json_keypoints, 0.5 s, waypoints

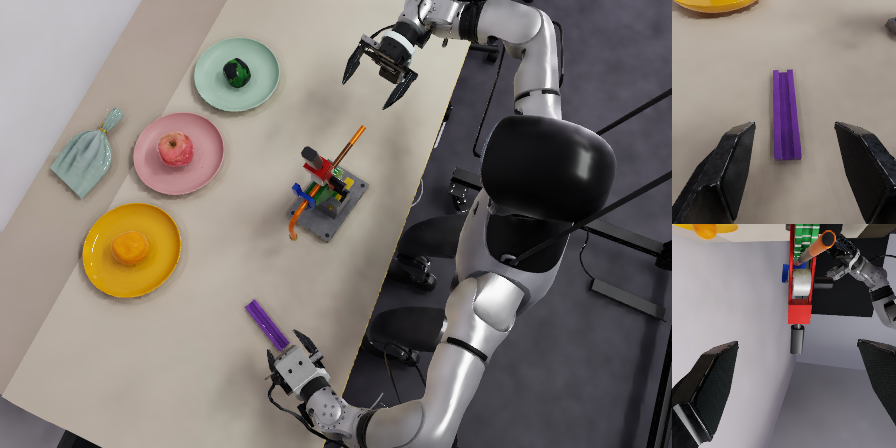R 297 -154 215, 19 96 -22, -98 19 -2, 80. L 260 289 60, 77 -42 -48, -48 -88 0, 52. Camera 153 304 972, 12 -27 -96, -91 -40 0
{"right": {"points": [273.6, -268.8, 241.9, 346.1, -163.8, 216.5, 247.5, -144.4, 214.4]}, "left": {"points": [168.1, 340.2, 117.5, 242.9, 257.7, 60.1, 277.7, 320.9, 59.9]}}

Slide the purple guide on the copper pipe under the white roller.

{"right": {"points": [274.6, -268.4, 241.3, 346.8, -163.2, 215.0, 247.2, -144.0, 214.1]}, "left": {"points": [156.3, 342.9, 112.0, 234.2, 265.3, 51.8, 265.7, 330.4, 52.2]}}
